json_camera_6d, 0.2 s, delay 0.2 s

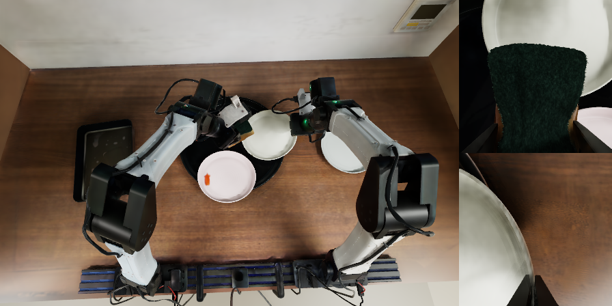R 217 -83 816, -17 5 98, 98 -9 17, 3. L 11 -59 760, 52 11 85, 53 74 -42, 49. Camera 794, 0 -36 -93
{"right": {"position": [0.217, -0.083, 0.816], "rotation": [-0.096, -0.995, 0.029, 0.981, -0.090, 0.174], "gripper": 0.003}, "left": {"position": [0.011, -0.059, 0.760], "rotation": [0.675, -0.664, -0.322, 0.527, 0.739, -0.419], "gripper": 0.049}}

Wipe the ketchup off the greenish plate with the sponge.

{"right": {"position": [0.230, -0.108, 0.766], "rotation": [-0.076, -0.997, -0.009, 0.978, -0.077, 0.194], "gripper": 0.000}, "left": {"position": [-0.040, -0.041, 0.729], "rotation": [0.705, -0.640, -0.305, 0.507, 0.756, -0.414], "gripper": 0.039}}
